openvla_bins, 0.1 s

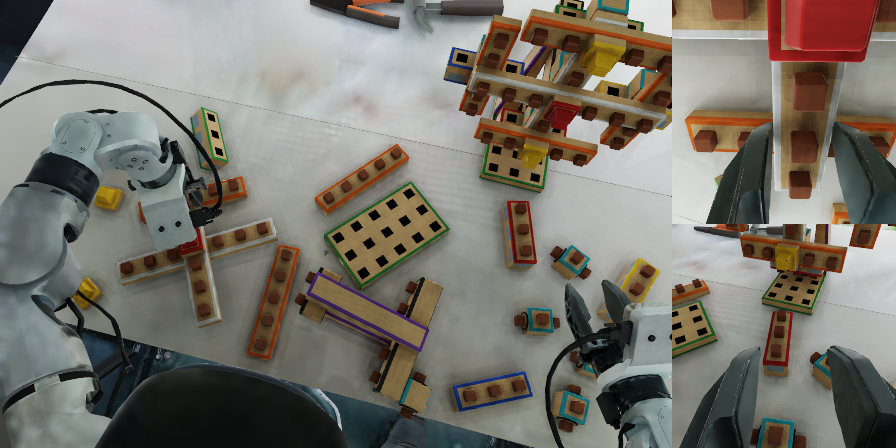R 287 76 558, -7 -75 65, 100 -6 3, 39. L -212 -24 695, 3 38 92, -96 27 -8, 31. Camera 687, 0 -38 -92

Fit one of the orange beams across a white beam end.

128 128 128 128 128 128 121 128 128 128 128 127 128 0
